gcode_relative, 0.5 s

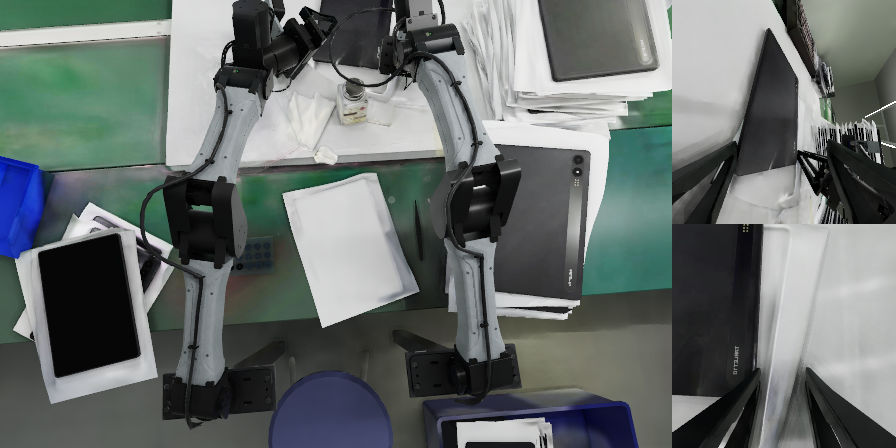R 630 -176 46, 51 -4 -86, -17 -98 -6, 45. L 670 -9 83, 60 -69 -41, 0 -51 86, 93. Camera 145 1 766, 20 -2 -98, -8 -100 0

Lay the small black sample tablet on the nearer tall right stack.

T1 G91 G1 X0.4 Y-0.4 Z0.8 A-0.3 B0.3 C-0.1 S45.8
T2 G91 G1 X-5.7 Y-9.1 Z21.5 A-6.0 B0.9 C-3.6 S96.2
